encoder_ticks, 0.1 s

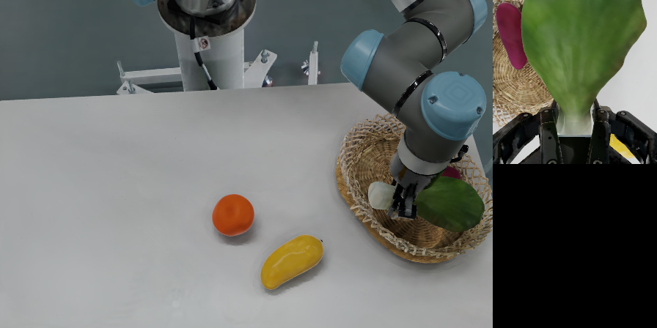R joints 155 -120 -84 -64 90 -37, 404 554 117, 0 0 -100, 98 21 0, 44. Camera 855 461 973, -43 -18 -89, -39 92 0
3811,681,1087,1319,3075,1622,44

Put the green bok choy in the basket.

3843,667,1102,1317,3075,1572,4
